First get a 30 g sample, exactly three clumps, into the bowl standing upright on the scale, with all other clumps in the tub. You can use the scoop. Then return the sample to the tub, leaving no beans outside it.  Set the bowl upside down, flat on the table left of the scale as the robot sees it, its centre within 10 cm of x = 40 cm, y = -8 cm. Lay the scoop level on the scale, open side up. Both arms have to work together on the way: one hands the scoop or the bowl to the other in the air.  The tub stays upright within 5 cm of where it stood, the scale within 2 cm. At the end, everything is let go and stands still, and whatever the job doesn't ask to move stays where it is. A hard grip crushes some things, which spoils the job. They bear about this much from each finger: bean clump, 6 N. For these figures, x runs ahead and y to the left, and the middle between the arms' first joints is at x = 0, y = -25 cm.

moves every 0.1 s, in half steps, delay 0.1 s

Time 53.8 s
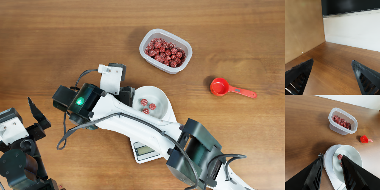C571 R489696321536571561593470479037 L418673300453511588588502547095

R499494502506498497500
hold
hold
hold
hold
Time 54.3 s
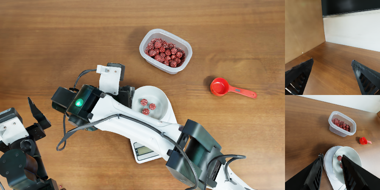C571 R488695322536568563593470479037 L418673300453511588588502547095

R501504498
R501504498
R502504497
R502504497
R502504497
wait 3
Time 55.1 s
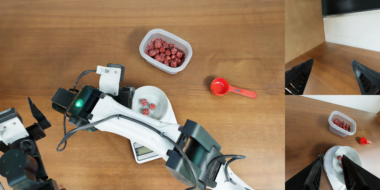C571 R489696321537568563593469479037 L418673300453511588588502547095

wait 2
R504516498
R509532496
R510524494
R509514496
R505508498
R508508498
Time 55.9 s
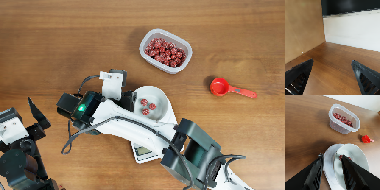C571 R490704321538568563592468480037 L418673300453511588588502547095

R507496499
R504490500502500505500
R503488502501500507500
R503488502502500505500
R503486502502500505500
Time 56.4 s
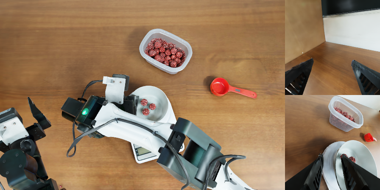C571 R491709320538568562592467480037 L418673300453511588588502547095

R503486502502500508500
R503486502501500507500
R503486502
R503486502
R503486502
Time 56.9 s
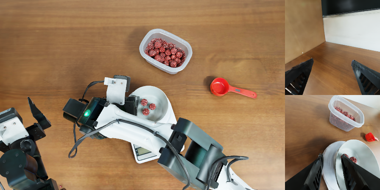C571 R492710320537568563593468479037 L418673300453511588588502547095

R503486502
R503486502
R503486502
R501484503
R498486503
R498490503
R498494503
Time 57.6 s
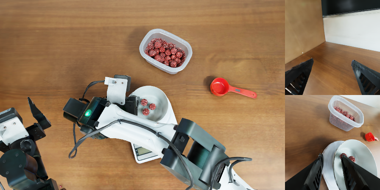C571 R492709319536569563593469480037 L418673300453511588588502547095

R500496504
R501496503
R499496502
R501496503
R499498502
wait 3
R499498502502500501463
R499498502502500501463
R499498502502500501486
R500502500501500498493
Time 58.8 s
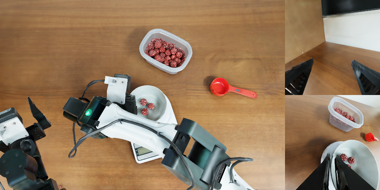C571 R492708320536569563593470480008 L418673300453511588588502547095

R500502500501500498493
R500502500501500498493
R500496500
R500490500
R499472502
R497456501
R496440502
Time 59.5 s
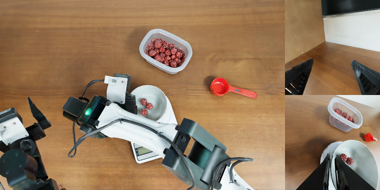C571 R492707319536569562593469480008 L418673300453511588588502547095

R495430504
R494422503504500505493
R494420503504500505493
R495444502504500505493
R496468502504500505493
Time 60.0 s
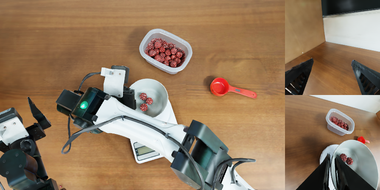C571 R491695320537569562593468480008 L418673300453511588588502547095

R499484502
R500488500
R500488500
R500488500
R500488500
R499490502
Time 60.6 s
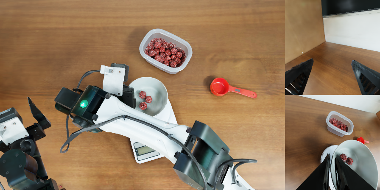C571 R491693320536569563593469480008 L418673300453511588588502547095

R499492502
R500494500
R500498500
hold
hold
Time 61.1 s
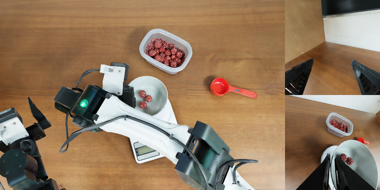C571 R491691320536569563593470480008 L418673300453511588588502547095

hold
R499494522498496508493
R498484545495492518493
R499480566489486524493
R509486574483482522493
R507504557479478513493
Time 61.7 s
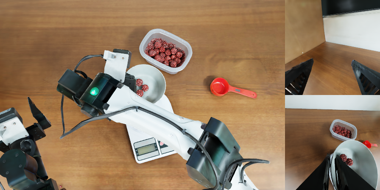C571 R489685329524571566597486480008 L418673300453511588588502547095

R501516551477474512493
R491516552477472517493
R487510548478472518493
R486498557480472523493
R476488567483470530493
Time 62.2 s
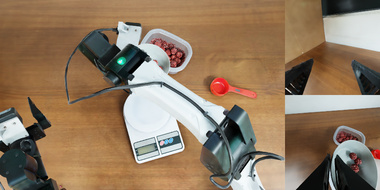C571 R492683343509578562599497489008 L418673300453511588588502547095

R473494560484472528493
R474510561482472531493
R468528565478470536493
R475546548473472540493
R481552529473474544493
